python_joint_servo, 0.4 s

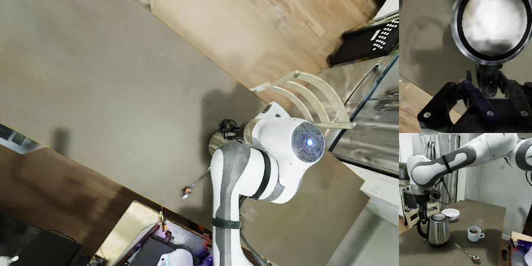R joints 26 31 -9 -87 4 115 -23, 649 214 160, -5 -5 -100, -65 76 0, 46. Camera 576 465 771, -1 -24 -97, 57 -80 19
arm.servo_j([0.460, 0.535, -0.166, -1.515, 0.067, 2.001, -0.409])
arm.gripper.move(0.046)

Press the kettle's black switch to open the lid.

arm.servo_j([0.444, 0.478, -0.149, -1.476, 0.082, 1.973, -0.415])
